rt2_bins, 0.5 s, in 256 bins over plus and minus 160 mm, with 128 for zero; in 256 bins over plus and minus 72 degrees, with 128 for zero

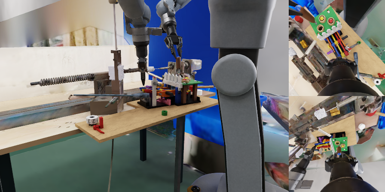R 283 -137 224, -41 42 -81, -69 -72 -2, 25. L 382 41 113, 0 -11 -99, -42 90 -10, 0. Camera -71 926 307, 44 -86 -25, -89 -45 0

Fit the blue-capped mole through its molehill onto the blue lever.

0 130 135 119 122 124 139 255 128 128 128 128 128 128 255
